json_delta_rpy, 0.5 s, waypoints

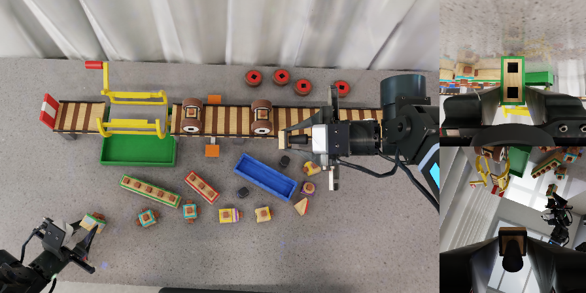R 348 -115 311, 15 90 -42, -94 -1 -35, 31. L 230 323 55, 74 -46 -49, 52 86 -2, 31. Camera 150 3 845, 33 1 -94, -1 -100 -1

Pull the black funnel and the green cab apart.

{"right": {"position": {"x": -0.2, "y": 0.0, "z": 0.1}, "rotation": {"roll": 0.2, "pitch": 0.0, "yaw": -0.2}, "grip": 0.00}, "left": {"position": {"x": 0.0, "y": 0.0, "z": -10.0}, "rotation": {"roll": 0.3, "pitch": -0.2, "yaw": -0.5}, "grip": 0.00}}
